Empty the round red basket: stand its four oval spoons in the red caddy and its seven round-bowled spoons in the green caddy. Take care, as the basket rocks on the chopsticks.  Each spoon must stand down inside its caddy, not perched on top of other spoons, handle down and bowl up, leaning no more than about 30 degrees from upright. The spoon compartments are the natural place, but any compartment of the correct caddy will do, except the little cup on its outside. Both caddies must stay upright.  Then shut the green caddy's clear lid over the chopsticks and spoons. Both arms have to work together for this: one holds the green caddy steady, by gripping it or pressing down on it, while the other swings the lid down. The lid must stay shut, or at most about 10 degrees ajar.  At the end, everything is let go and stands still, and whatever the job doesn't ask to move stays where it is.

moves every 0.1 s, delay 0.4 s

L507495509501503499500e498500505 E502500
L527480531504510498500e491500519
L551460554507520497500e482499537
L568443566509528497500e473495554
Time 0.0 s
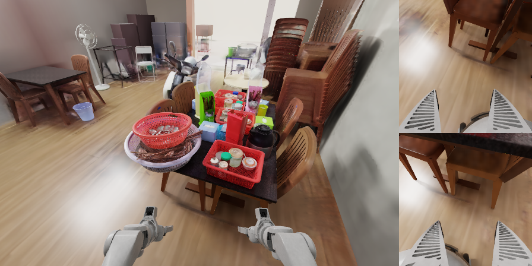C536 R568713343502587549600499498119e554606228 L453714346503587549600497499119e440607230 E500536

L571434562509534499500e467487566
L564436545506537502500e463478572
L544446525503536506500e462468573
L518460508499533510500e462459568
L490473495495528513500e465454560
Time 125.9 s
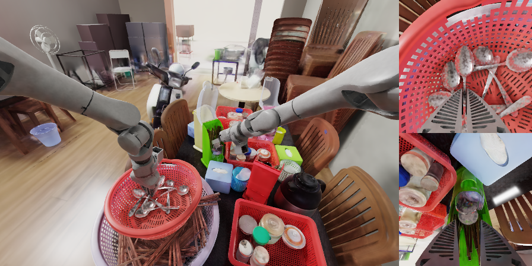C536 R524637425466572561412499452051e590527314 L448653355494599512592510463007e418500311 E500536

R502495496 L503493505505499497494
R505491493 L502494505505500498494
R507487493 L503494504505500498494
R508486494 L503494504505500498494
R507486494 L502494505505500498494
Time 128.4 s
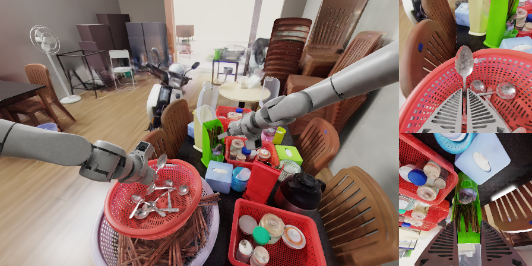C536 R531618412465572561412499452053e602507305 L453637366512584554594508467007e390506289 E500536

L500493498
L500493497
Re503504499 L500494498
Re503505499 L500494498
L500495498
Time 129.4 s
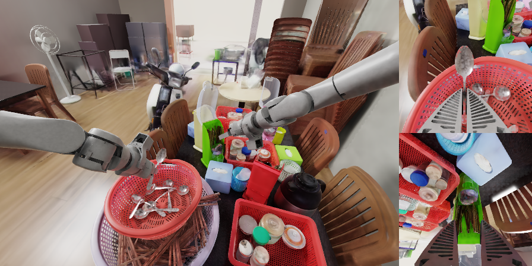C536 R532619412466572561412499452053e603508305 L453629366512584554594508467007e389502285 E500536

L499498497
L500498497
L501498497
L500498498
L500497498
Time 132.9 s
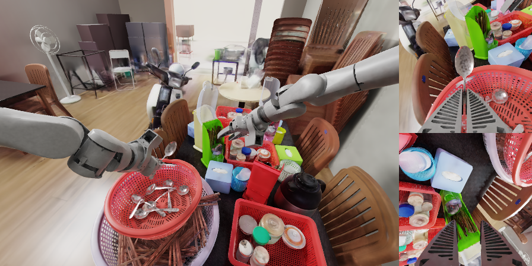C536 R528613402456576548410461479053e609508300 L461620369517576563581527447007e390499285 E500536

R497494494495504505500 L509499502502505503494
R498494496496504505500 L511499502502505502494
R497492493494506507500 L512498504503506503494
R497492491492506509500 L514497506504507503494
R497494494495504506500 L511497505503506502494e503502505
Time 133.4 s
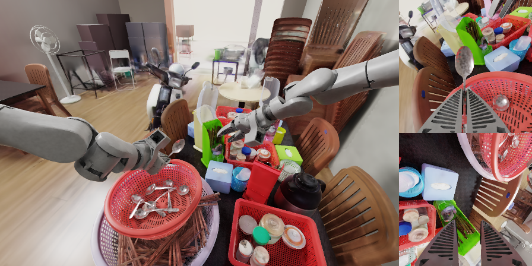C536 R528610397450575543416446496053e612509297 L468617371520571567572536440007e392499289 E500536

R498494495495505506500 L511497505503505502494
R496493493494506507500 L511498505504506503494
R497492492493506508500 L513498506504507504494
R497493493494504507500 L510498506503505503494
R498494494495504506500 L511498506504505502494
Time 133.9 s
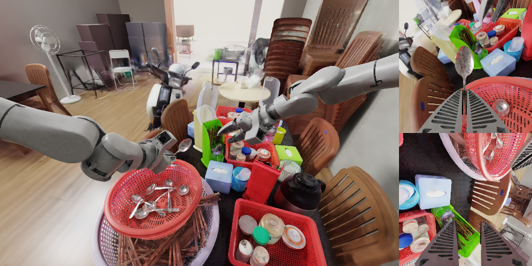C536 R527608394446574541422438507053e614510295 L473615373524569569565541436007e395499292 E500536

R498494494494506507500 L512498506504506503494
R497493492493506508500 L514497507504506503494
R498494493494505506500 L512496507504506502494
R498495492494505506500 L512497506504506502494
R497494492493505507500 L513498506503506503494
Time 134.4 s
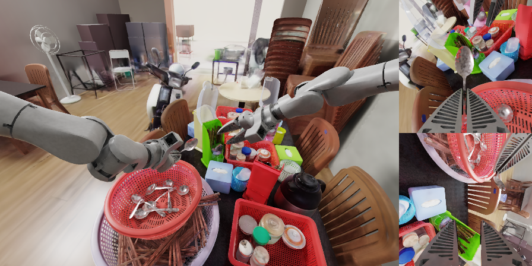C536 R526605391440571538432430522053e617511293 L480614375528565570555549433007e399498296 E500536

R498494491493506508500 L515497506503506503494
R499496493494505506500 L513497505503506502494
R500496493494505506500e504499494 L512498505504506502494
R499495493494506507500 L512498506504506503494
R497493493494505507500 L513498505503506503494
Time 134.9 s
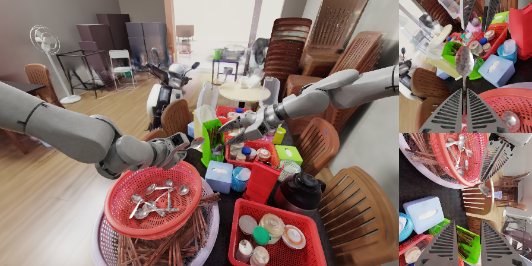C536 R524602387436568536441426534053e619513290 L485612378531562572547555431007e402497299 E500536

R497493495495505506500 L513497505503505502494
R499497496496503504500 L508499503502503501494
R500498496496503504500 L507499503502503502494
R500497496496504504500 L508497505503504502494
R500498495496504504500 L508497505503505502494
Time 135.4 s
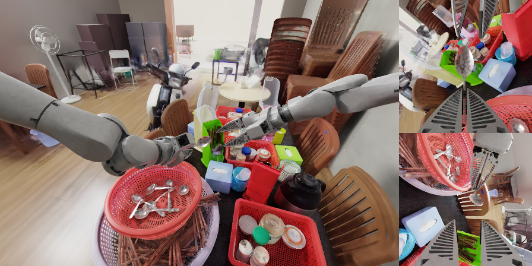C536 R523600383431564535454425547053e621514287 L492610380536559572537562431007e406496302 E500536

R500497496496504504500 L507499503502504502494
R500497496496504504500 L506500503502503501494
R500498497496503504500 L506498504502503501494
R500498498497503503500 L506499503502503501494
R500499497497503503500 L507499502501503501494
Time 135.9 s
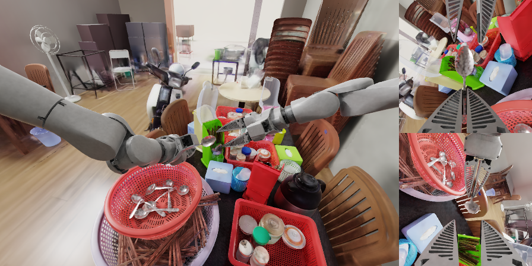C536 R523598381429561535461425553053e623515285 L495610381538558572532565431007e408496304 E500536

R500499497497503503500 L506499502501503501494
R501498498497503502500 L506498502502503501494
R501499498498502502500 L505498502
R500498499498502502500 L504499502
R499499499498502502500 L504499503501502500494
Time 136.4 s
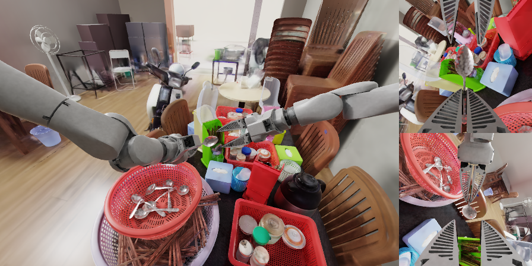C536 R522597380427559535467426558053e624516283 L497609382540557572527567431007e410496305 E500536

R499500498498502502500 L503498503
R501500498498502502500 L503499501501502501494
R501499499498502502500 L504499501
R500499499 L504500502
R499499498498502501500 L503499503501502501494
